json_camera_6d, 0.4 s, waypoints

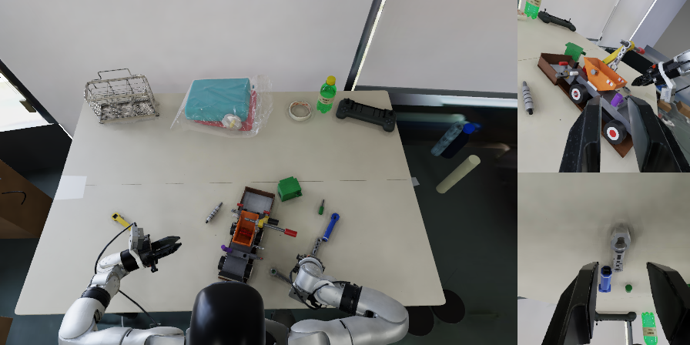R 151 254 941, 21 2 98, -90 -38 20, 38. L -219 185 874, 92 -35 18, 35 50 -80, 20. Camera 995, 1 -48 -88
{"right": {"position": [0.151, 0.254, 0.941], "rotation": [-0.377, 0.924, 0.065, -0.901, -0.382, 0.205], "gripper": 0.038}, "left": {"position": [-0.219, 0.185, 0.874], "rotation": [-0.186, -0.796, -0.576, 0.348, 0.495, -0.796], "gripper": 0.020}}

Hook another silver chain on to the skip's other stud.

{"right": {"position": [0.149, 0.259, 0.941], "rotation": [-0.369, 0.928, 0.059, -0.906, -0.373, 0.200], "gripper": 0.039}, "left": {"position": [-0.219, 0.186, 0.875], "rotation": [-0.182, -0.799, -0.573, 0.354, 0.490, -0.797], "gripper": 0.020}}
